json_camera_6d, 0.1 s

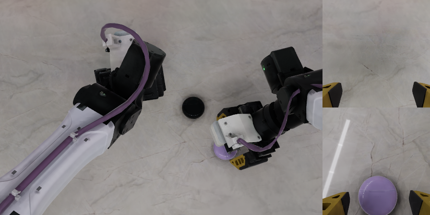R 136 73 748, -55 43 71, -34 -90 28, 65. L -60 -69 764, -1 -35 94, 99 -14 -5, 75. Camera 780, 0 -29 -96
{"right": {"position": [0.136, 0.073, 0.748], "rotation": [-0.761, 0.087, -0.643, -0.340, -0.898, 0.279], "gripper": 0.065}, "left": {"position": [-0.060, -0.069, 0.764], "rotation": [-0.150, -0.925, -0.350, 0.989, -0.143, -0.047], "gripper": 0.075}}

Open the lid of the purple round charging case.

{"right": {"position": [0.136, 0.077, 0.762], "rotation": [-0.761, 0.091, -0.642, -0.331, -0.905, 0.265], "gripper": 0.065}, "left": {"position": [-0.060, -0.069, 0.764], "rotation": [-0.150, -0.924, -0.351, 0.989, -0.143, -0.048], "gripper": 0.075}}
